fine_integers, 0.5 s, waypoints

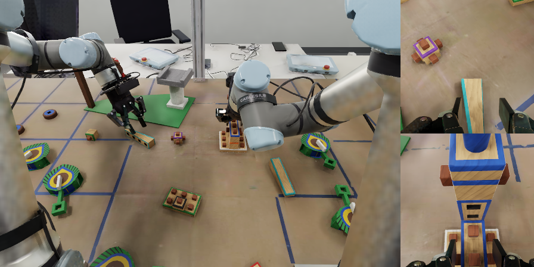R 546 -138 93, 52 -1 -85, -3 -100 -1, 46. L 535 200 74, -32 -41 -85, -81 58 3, 46. Camera -67 -31 587, 74 2 -67, 2 -100 -1
54550,-13818,9275,30220,-449,8566,4597,53544,20022,7365,12032,-23291,3093,4614

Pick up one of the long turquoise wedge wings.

54530,-13831,9267,30193,-392,8538,4642,54258,19528,7171,12127,-23621,3131,4603
